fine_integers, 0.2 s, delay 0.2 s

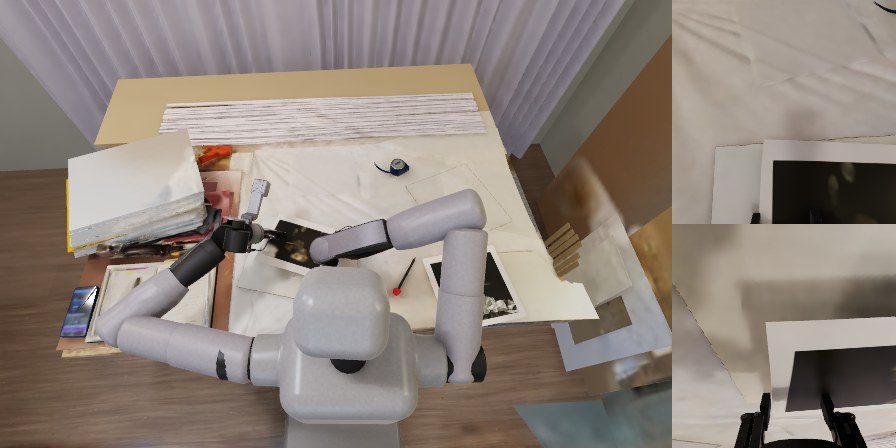R 372 33 63, 48 -5 -88, 29 95 10, 47. L 429 225 65, 48 -23 -85, -26 -96 10, 48. Camera -149 19 1083, 52 1 -86, 1 -100 -1
37196,3302,6308,4269,26034,370,4738,42876,22545,6544,28435,-3421,7808,4803

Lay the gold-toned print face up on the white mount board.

35714,4289,5456,4161,25984,635,4660,40953,22394,5382,28397,-3474,7509,4694
